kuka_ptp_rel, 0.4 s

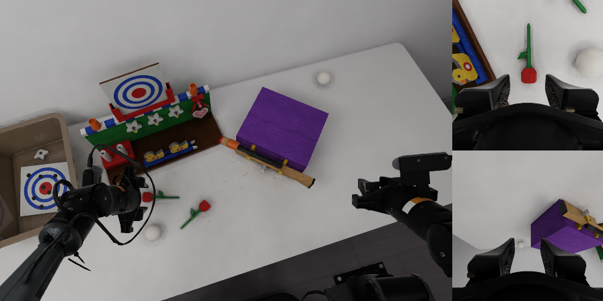R joints -12 42 -30 0 45 0, 200 -341 199, 58 -14 -80, 21 98 -2, 38. L joints -17 107 -61 -17 32 -77, 353 140 68, 22 -21 -95, -91 31 -28, 46. Camera 130 -7 767, 37 -11 -92, -30 -96 0

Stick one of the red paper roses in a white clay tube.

R: GRIP(38.1)
L: PTP_REL {A1 0.77, A2 0.84, A3 0.07, A4 -0.14, A5 0.07, A6 0.74}
L: GRIP(46.3)
